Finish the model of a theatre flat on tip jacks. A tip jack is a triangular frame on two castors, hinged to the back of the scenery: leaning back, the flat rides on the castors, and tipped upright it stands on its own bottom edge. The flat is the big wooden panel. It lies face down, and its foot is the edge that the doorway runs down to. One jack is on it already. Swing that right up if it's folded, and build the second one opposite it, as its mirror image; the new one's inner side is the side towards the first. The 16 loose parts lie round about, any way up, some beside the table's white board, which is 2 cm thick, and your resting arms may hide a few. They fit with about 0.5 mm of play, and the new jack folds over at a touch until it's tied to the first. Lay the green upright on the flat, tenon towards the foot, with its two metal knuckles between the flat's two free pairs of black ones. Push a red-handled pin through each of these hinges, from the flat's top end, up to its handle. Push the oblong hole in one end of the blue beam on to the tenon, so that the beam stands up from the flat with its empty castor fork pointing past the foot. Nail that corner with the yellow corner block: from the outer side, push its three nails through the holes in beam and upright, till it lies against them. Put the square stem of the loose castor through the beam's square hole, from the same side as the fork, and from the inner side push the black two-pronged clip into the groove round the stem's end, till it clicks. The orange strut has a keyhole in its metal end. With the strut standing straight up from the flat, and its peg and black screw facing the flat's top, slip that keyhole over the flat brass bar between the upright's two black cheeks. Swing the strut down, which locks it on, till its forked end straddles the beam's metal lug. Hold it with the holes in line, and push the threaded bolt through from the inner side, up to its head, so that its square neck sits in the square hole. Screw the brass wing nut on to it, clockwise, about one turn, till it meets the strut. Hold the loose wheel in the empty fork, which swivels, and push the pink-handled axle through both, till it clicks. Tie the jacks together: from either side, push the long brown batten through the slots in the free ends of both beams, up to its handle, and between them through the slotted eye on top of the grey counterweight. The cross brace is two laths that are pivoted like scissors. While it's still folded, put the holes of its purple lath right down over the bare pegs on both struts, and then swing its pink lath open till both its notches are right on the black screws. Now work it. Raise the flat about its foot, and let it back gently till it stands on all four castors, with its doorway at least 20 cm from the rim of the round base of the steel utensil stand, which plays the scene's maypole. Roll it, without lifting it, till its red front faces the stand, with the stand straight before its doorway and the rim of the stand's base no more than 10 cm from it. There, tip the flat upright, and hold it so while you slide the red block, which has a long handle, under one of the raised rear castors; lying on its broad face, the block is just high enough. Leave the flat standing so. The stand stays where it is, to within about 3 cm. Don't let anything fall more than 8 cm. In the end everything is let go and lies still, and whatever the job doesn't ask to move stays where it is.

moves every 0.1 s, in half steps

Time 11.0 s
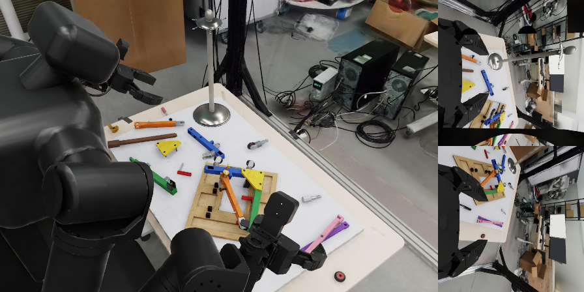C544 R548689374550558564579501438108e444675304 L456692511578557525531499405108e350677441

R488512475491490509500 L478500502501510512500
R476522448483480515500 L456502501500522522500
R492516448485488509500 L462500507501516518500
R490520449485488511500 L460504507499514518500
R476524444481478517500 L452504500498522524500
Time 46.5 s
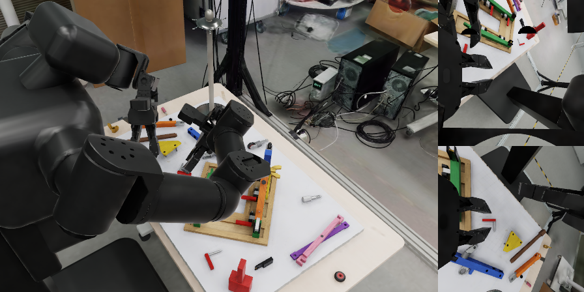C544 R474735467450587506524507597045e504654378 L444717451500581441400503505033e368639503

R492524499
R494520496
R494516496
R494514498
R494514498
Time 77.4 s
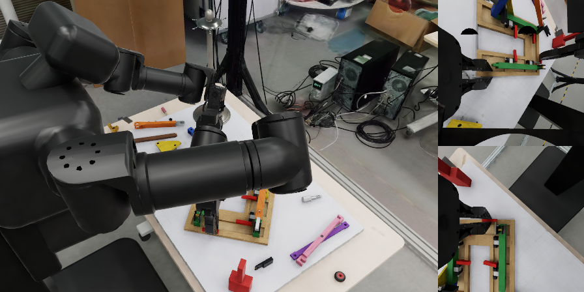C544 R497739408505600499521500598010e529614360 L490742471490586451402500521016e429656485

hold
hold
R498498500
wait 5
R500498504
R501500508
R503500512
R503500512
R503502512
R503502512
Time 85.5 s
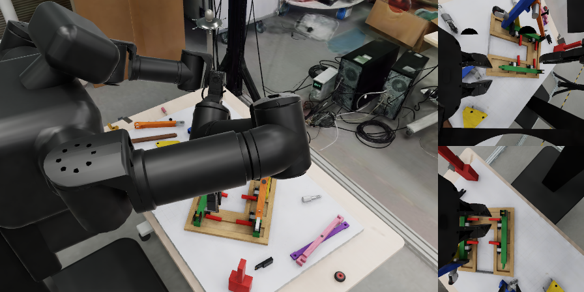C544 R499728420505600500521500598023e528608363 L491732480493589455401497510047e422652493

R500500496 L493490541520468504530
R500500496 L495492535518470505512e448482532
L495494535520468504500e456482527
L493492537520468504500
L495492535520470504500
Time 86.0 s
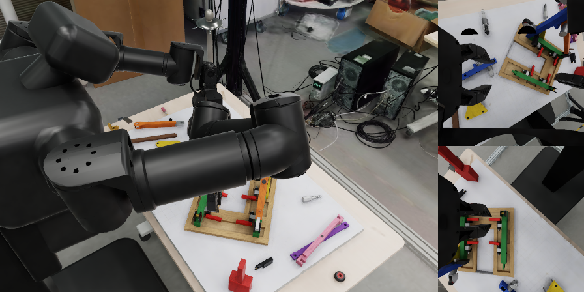C544 R499728420505600499521500598023e528608363 L490730489500596471403494478067e409649500

L493494537520468504500
L495494537518468505500
L495494537518468505500
L497494534518470505500
L494496529516476505500
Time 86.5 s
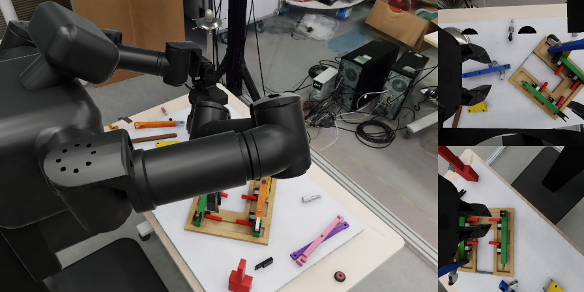C544 R499728420504600499521500598023e528608363 L489729498502599488413496451067e406648501

L496496524512480503500
L499494514506488502500
L501494512506492500500
L501496516508490501500
L499496516508488501500
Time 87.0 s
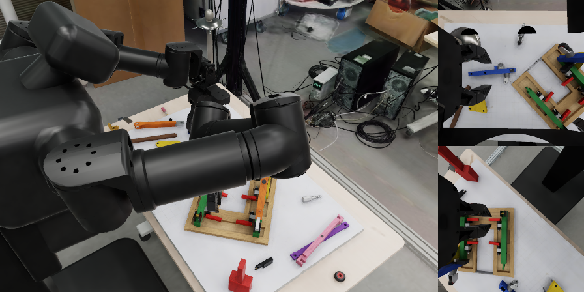C544 R499728420504600499521500598023e528608363 L488729502501600495419498441067e406648501

L499494514508488501500
L499494516508488501500
L501496512506490502500
L501496508
L502496504
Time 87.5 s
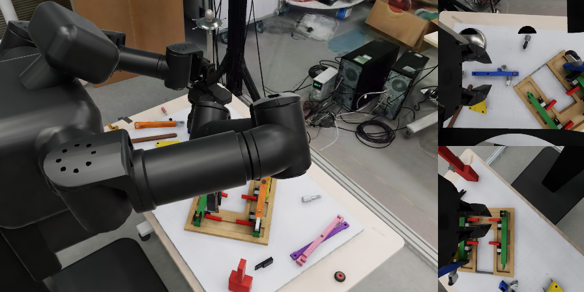C544 R499728420504600499521500598023e528608363 L488729504500600500424500435067e407649501

L500496504
L500498504
L500498504
L500498504
L500498504
L500498504
L500498504
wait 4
L500524500500500500485
L500542500500500500485
L494548496498502502488
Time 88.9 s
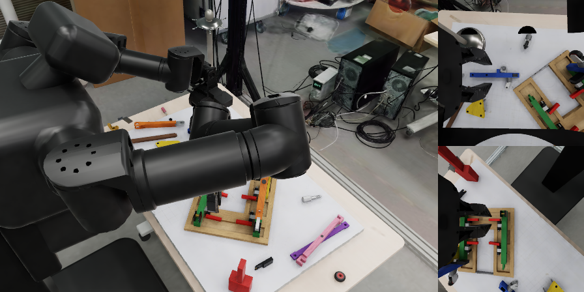C544 R499728420504600499521500598023e528608363 L488733505500600501424501435055e408650500

L496538496498500502495
L498532496
L498528494
L496524496
L496518498
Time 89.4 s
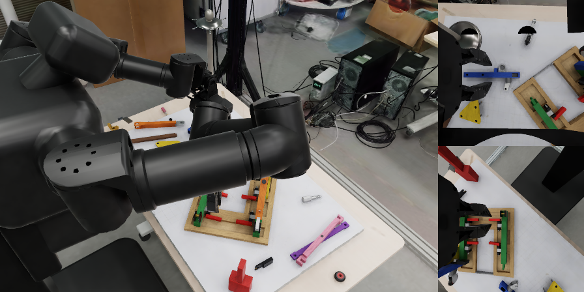C544 R499728420504600499521500598023e528608363 L488739505500600500425500434053e409652498

L498516496
L498516496
L498516496
L498516498
L500512496
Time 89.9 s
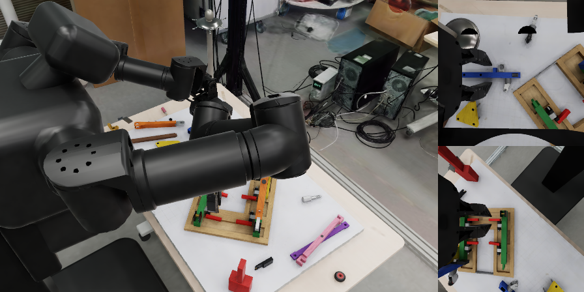C544 R499728420504600499521500598023e528608363 L488742505500600500425500434053e410654497

L498508496500502500460
L498504496500502498460
L498504496500500500460
L498502498498500500474
L498502498498500500483
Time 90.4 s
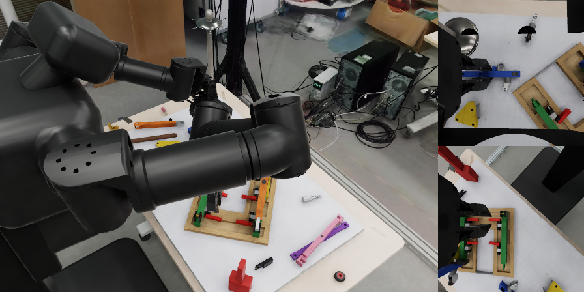C544 R499728420504600499521500598023e528608363 L488743505500600500424500435018e410654497

L498502498500500500483
L498502498500500500483
hold
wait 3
L498472494498502500490
L497442490496502498490
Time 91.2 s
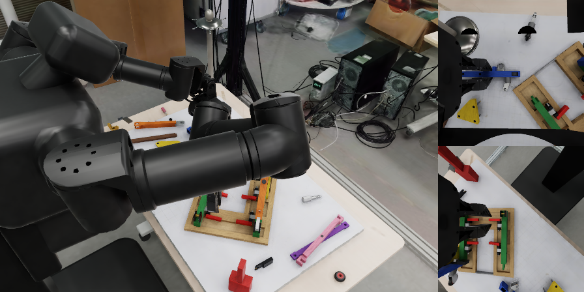C544 R499728420504600499521500598023e528608363 L487740504499600499424499435018e408653498

L503424492
L506450494498502498490
R494490500507496508519 L500462476492508495490
R488480501513490513519 L489458457485512493490
R492478501515490513514 L488450447483514493490
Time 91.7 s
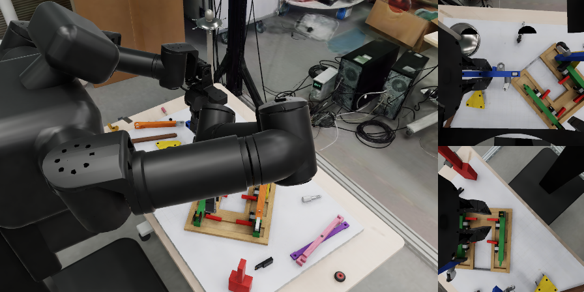C544 R497726420499600504517497598037e529606358 L486729499502600493421498439018e404649501

R496486498511494507505 L493468464490508497490
R496486498511494509500 L491474463490510495490
R486480501515490515500 L484472445483514493490
R492476501515490515500 L483466437481516493490
R490476499515490515500 L485472435479516494490
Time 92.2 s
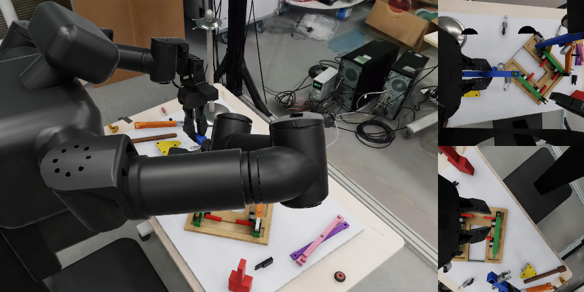C544 R493720420485598516509485598041e532604344 L482720484506597477413493451018e397648503

R490476501517490515500 L483476433479516492490
R492480501517492513500 L483480441481514493490
R494478500517490513500e500514444 L483480439481514493490
R492476501517490515500e498516446 L483478435479516492490
R492478503515492515500 L483480439481516493490
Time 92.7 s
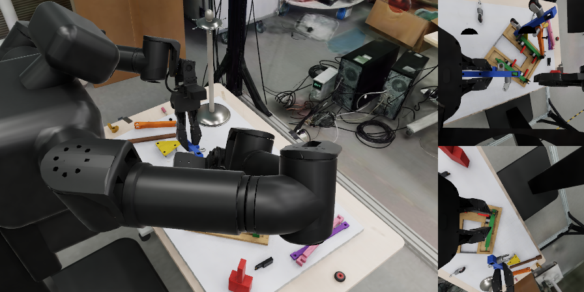C544 R490715419471592527503472596041e532606332 L478715468507591460407491463018e391648503

R492476505517490515500 L483480441481514493490e481516491
R490476505517490517500 L481478435479516492490e481518489
R494480502515492515500 L481480437479516494490
R492480503517490515500 L483488437481516493490
R490476503519490515500 L481492433479516492490
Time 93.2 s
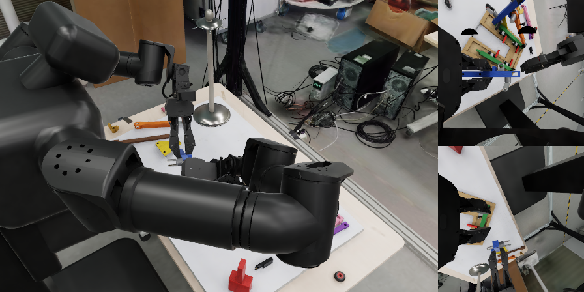C544 R486709420455581537498458591041e531609325 L474710453506583445403493478018e387651501

R494480502515492513500 L483494437479514494490
R492478505515490515500 L483504439481514493490
R492476507517490513500 L485510441481514493490
R494482506515492511500e498522496 L484512447482512497490
R496486504511494509500e500520498 L489510463488508497490
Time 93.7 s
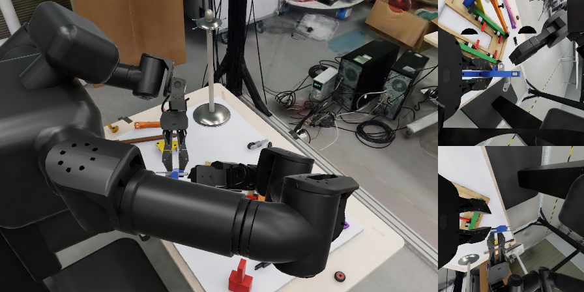C544 R483703419441569542496445584041e530613324 L469711436502571430400496493018e386656498

R494482504513494511500 L495506482494504498490
R490476505517490513500 L498502496
R490480505515490513500
R496490506509494507500
R496490506506496506500
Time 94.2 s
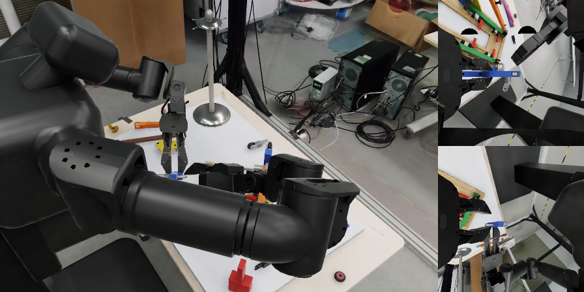C544 R480698419431558545497436577041e531616326 L469712435502570429400497494018e386657497

R494486506509496507500
R496488504509494507500
R496490504508494505500
R494488506508496505500
R494488504509494507500
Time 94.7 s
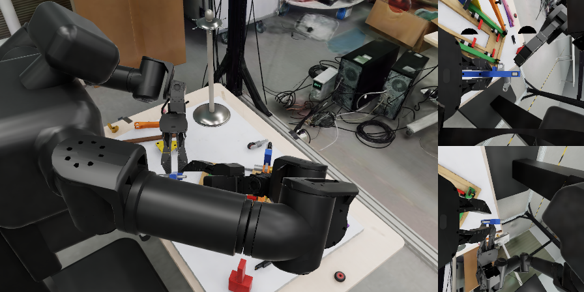C544 R478695419426550545498431572041e531619328 L469712435502570429400496494018e386657497

R498492504506496504500
R500498506e498510498
R500498506
R500496504
R500496504
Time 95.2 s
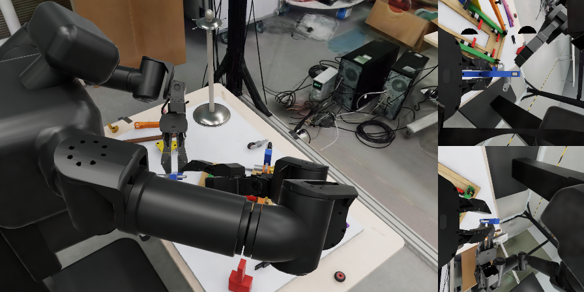C544 R478695419425548545498430571041e531620329 L469712435502570429400496494018e386657497

R500496504
R500496504
R502496504
R502496504
R500496504
R500496506
R500496506
R502496506
R502496506
R489504513
R476512522
R467512521
R471510518
R477508516
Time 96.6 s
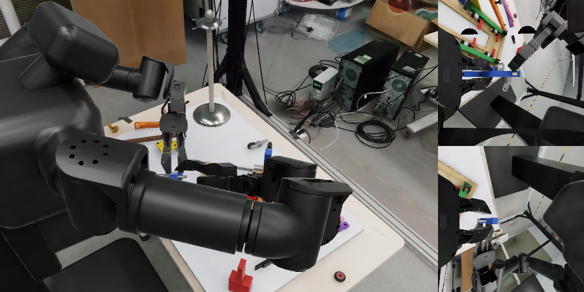C544 R473698423425549545498430572041e531622331 L469712435502570429400496494018e386657497

R485502511
R489500509
R489502511
R487502511
R489502511
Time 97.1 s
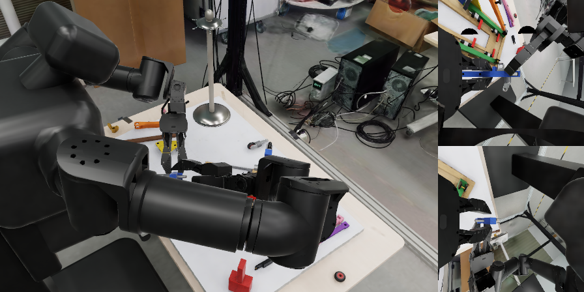C544 R470700425425549545498430572041e531623333 L469712435502570429400496494018e386657497

R489502511
R489502511e498512500
R491500509e498512498
R494498506502502500460
R500498504502502500460
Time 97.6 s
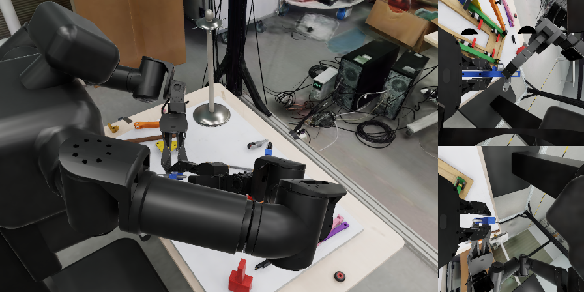C544 R469701426425549545498430571025e530625333 L469712435502570429400496494018e386657497

R500496504502500500470
R500496504502500500480
R500496504502500500480
R500496504502500500480
R500496504
R500496504
R500498504
R500498504
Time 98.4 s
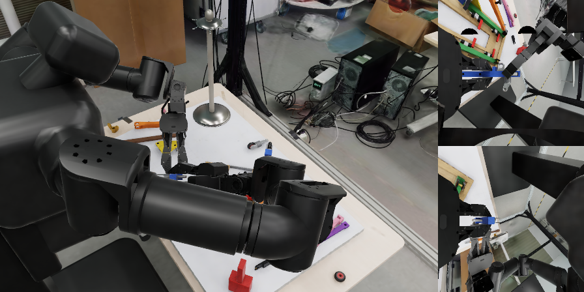C544 R469701426425548546498430571020e530625332 L469712435502570429400496494018e386657497

R500498502
R500498502
R500498504
R500498504
R500498502
R500498502
R500498504
R500498504
R500498502
R500498502 L500500500500500500517
R500498504 L500500498500500500517
L500500498500500500514
L500500500500500500506
hold
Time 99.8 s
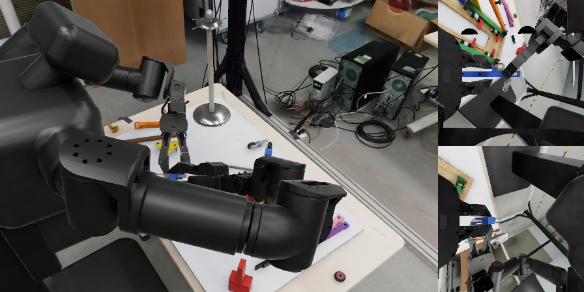C544 R469700426425548546498429571020e530625332 L469712435502570429400496494033e386657497

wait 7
L500494506
L501488512
L501486516
L501486516
L501488514
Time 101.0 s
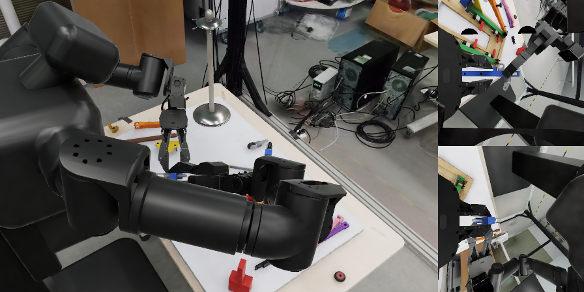C544 R469700426425548546498429571020e530625333 L469709437501570428400496494033e386656498

L501488512
L501490512
L501490512
L501492508
L500496506
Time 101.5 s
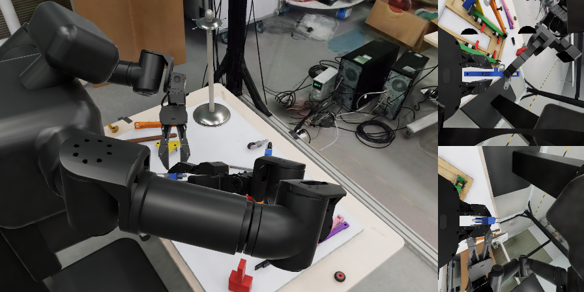C544 R469700426425548546498429571020e530625333 L469708439502570428400496494033e386655499

hold
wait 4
L499482518
L501464536
L507474538511508489500
L508492527521518480500
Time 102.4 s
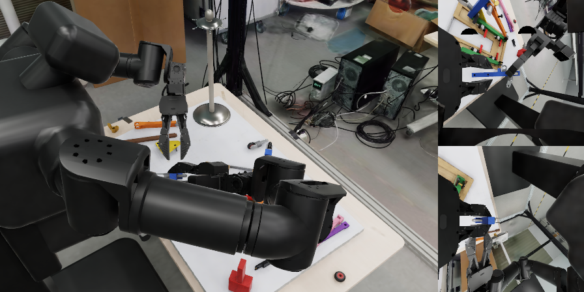C544 R469700426425548546498429571020e530625333 L469703445502573432400501498033e386652501

L503498518521524480500
L505500518521524480500
L507500517520524478500
L505498516520524478500
L505498516521524480500
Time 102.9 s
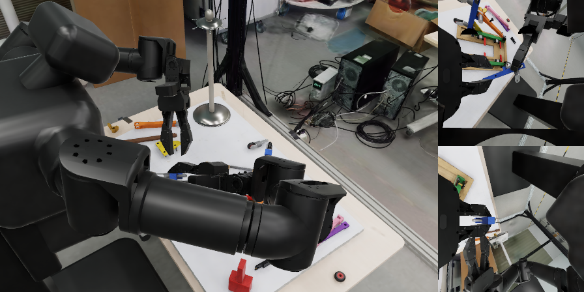C544 R469700426425548546498429571020e530625333 L471703451504585447404518522033e388650502

L505498518521524480500
L505498518520524478500
L505498518520524478500
L505498518520524478500
L507498517521524480500
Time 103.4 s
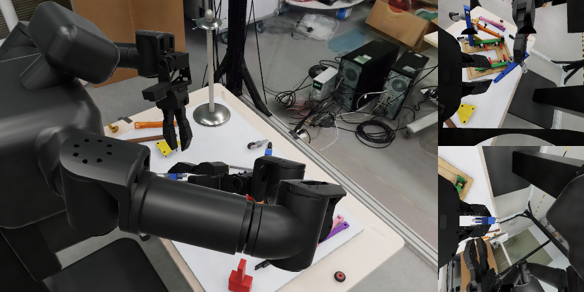C544 R469700426425548546498429571020e530625333 L472702455510592461415528545033e388648503

L505498518521524480500
L507498517520524478500
L505498518520524478500
L505498518520522478500
L505498518520522478500
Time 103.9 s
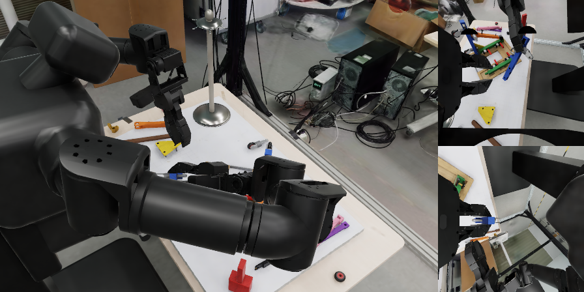C544 R469700426425548546498429571020e530625332 L474702461523595477435532569033e387645504

L505496518521524480500
R509486513497514508490 L507496517521524480500
R516474527493528515490 L509496517520524478500
R520476525491532517490 L505496518520524478500
R518476523491532517490 L505496516520524478500
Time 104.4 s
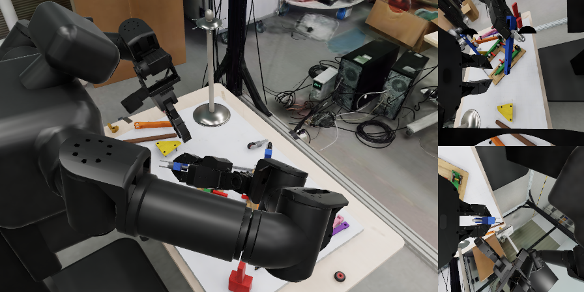C544 R472695432430543556516432572020e530625328 L476701466536593488456528585033e384642505

R518482525491534517490 L503498514521524480500
R516484523491534517490 L503498514519524481500
R516492523491532517490 L503498516519524481500
R514498523491532519490e490514473 L501498516521524480500
R514502523491532519490e490518475 L503498514521524480500
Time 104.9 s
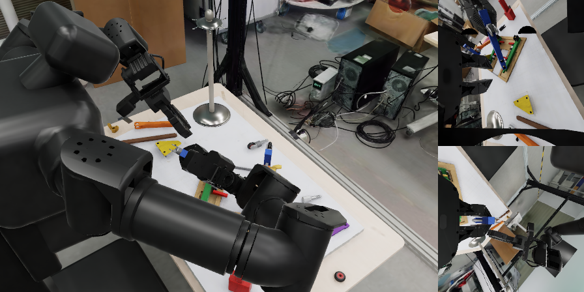C544 R478692440446538575551444566020e528625320 L478700471553585497483514598033e376638506

R516498527491532519490 L501500512519524481500
R516496529491532517490 L501500512519524481500
R514496527493532517490 L499500512521524480500
R514494527493532517490 L501500512521522480500
R514498527491532517490 L499502510519524483500
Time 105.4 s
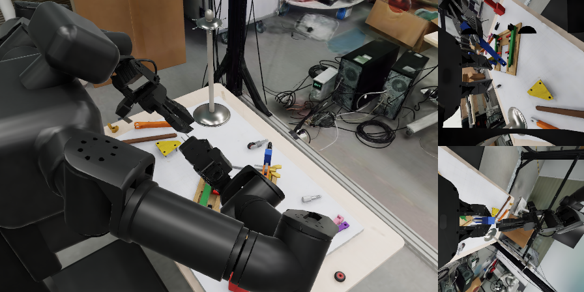C544 R483692447463537585575457551020e527628318 L479699476567574500503497600033e368631506

R514496529493532517490 L499502508519524483500
R510496529493532517490e497522508 L499504510519524483500
R510496529493530517490e497524512 L496506506517524483500
R510492531493530519490 L497506510517522483500
R514496531493532519490 L494510500509514491500
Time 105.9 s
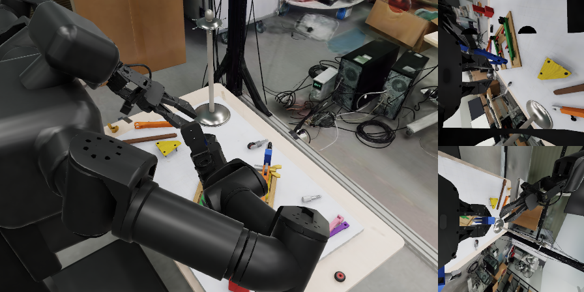C544 R490692456487540591594475524020e527632323 L481697480580560496523475594033e359622504

R512496531493532517490 L490512497
R510504531493530517490 L496506496
R511506533495530516490 L498504498
R514518531493532517490 L498504498
R514522531491532517490 L498504496
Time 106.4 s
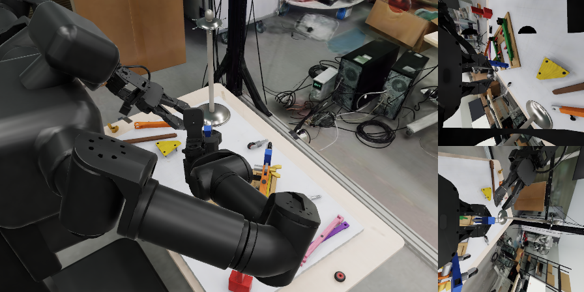C544 R495695464509546588599491495020e526638333 L480698480580560495524475594033e358622504

R512522529493528515490e483544539 L515524483498500494507
R512518527495524512490e482540531 L528540472497500488507
R509518519497520512490 L524550466495500490506
R505506512498510506490 L511532481
R502502504 L509526485498500498500
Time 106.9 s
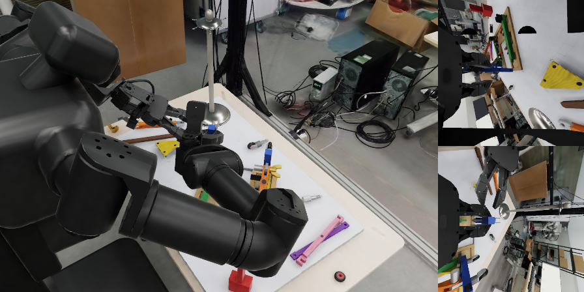C544 R497699468519551584598500478020e523645340 L486705476584554495522474594039e361632503

L515524487500500494500
L513526483
L509522485498500498500
L507516489498500496500e499528490
L505516492e497526490
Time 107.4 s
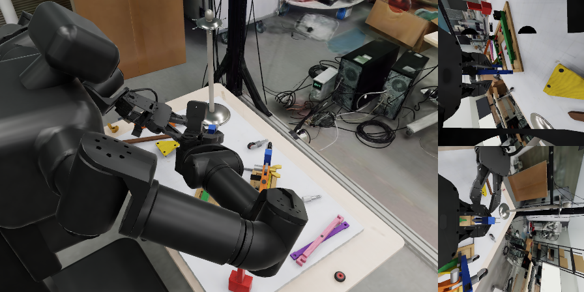C544 R497699468519551584598500478020e523645340 L489709473586550494521474594040e363639501

L503516492
L505512492500500498500
L505512492
L503514490498500498500
L502510494
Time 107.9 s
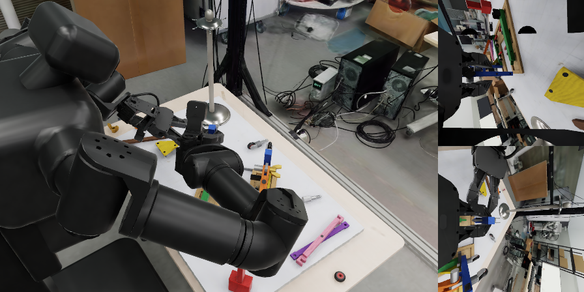C544 R498699468519551584598500478020e523645340 L491711471587549494521474594040e364643500

L498508496
L500504498
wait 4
L514510497
L528516498
L534516499
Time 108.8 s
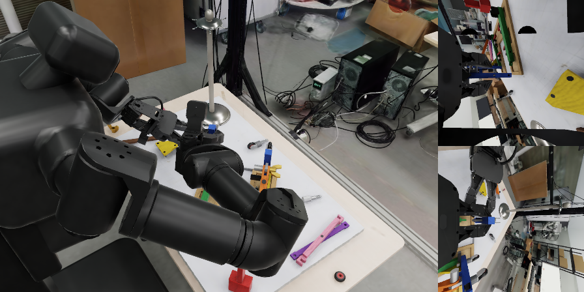C544 R498698468519551584598500478020e523645340 L494714470587549494521475594040e366647499

L530512504
L524510502
L514504503
L510502501
L512504501
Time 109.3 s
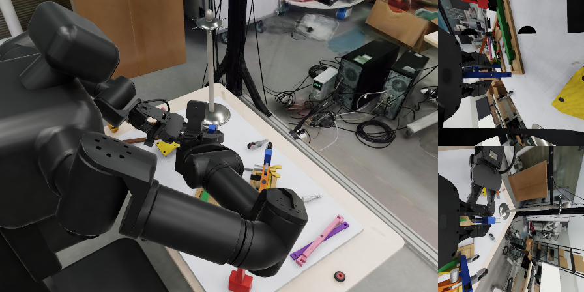C544 R498698468519551584598500478020e523645340 L499716471587549494521475594040e369651498

L514504501
L514504503
L512504503
L512504501
L508502501
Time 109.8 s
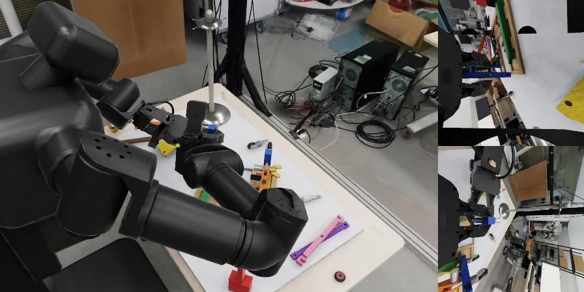C544 R498698468519551584598500478020e523645340 L501718470587549494521475594040e371653497

L504500502500500498460
L502498502500500498460
L500500500500500500470
L500502500500500500483
L500502500500500500483
L498502500500500500483
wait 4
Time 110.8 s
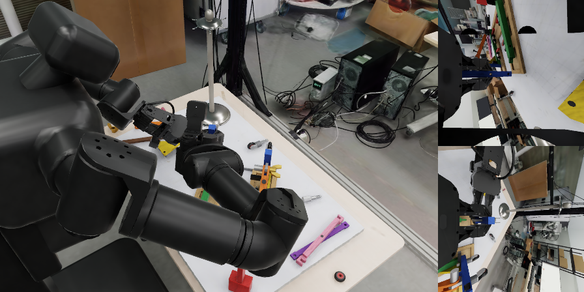C544 R498699468519551584598499478020e523645340 L502717471588548494520474595018e372654497

R500500500500500500516
R500500500500500500516
R500500500500500500514
R498500500500500500506
hold
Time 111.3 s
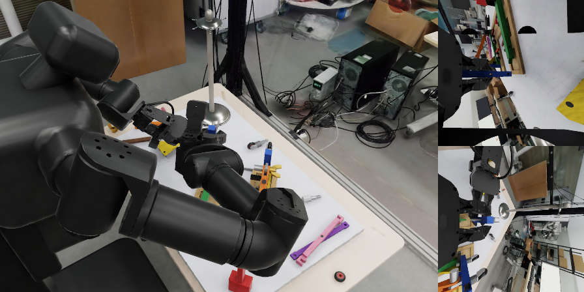C544 R498698469519550584598500478034e523645340 L502718471588548494520475595018e371654497

hold
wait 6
R494488478
R491476457
R492472446
R490472447
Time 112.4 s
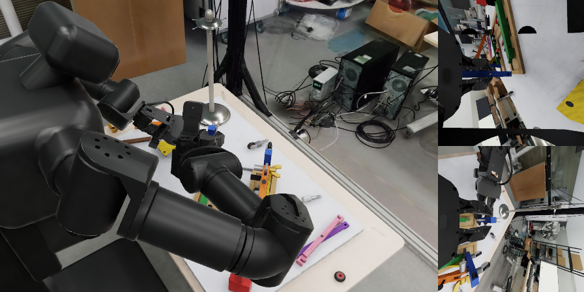C544 R496693461519550585598500478034e524643334 L502718471588548494520474595018e371654497

R491488467
R495502486
R498508494
R500508494
R500508494
